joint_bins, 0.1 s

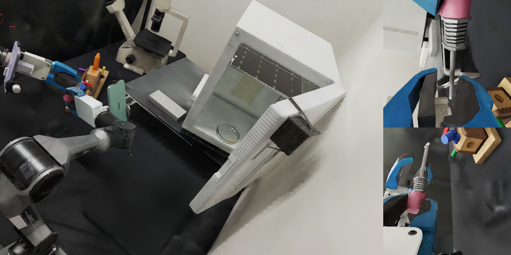R joints -2 83 -54 74 67 114, 319 -15 222, 31 85 -42, -4 -43 -90, 26. L joints 0 77 -47 -86 47 -41, 399 43 206, 61 -74 -29, -33 9 -94, 25. Camera -174 -509 867, 74 13 -66, 47 -80 37

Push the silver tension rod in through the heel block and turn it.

128 128 128 128 128 128 15 132 125 128 132 132 124 44
